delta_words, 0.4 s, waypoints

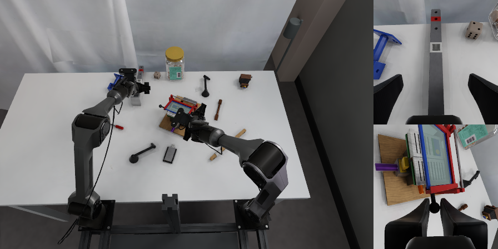R 33 830 508, -8 74 67, 47 -57 68, 15. L -243 886 722, 0 77 64, 100 0 0, 99. Camera 951, 1 87 50, 100 -1 0

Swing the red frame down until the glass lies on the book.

R left 1 down 23 near 6 tipnear 1 close 3 L near 1 cw 1 open 1
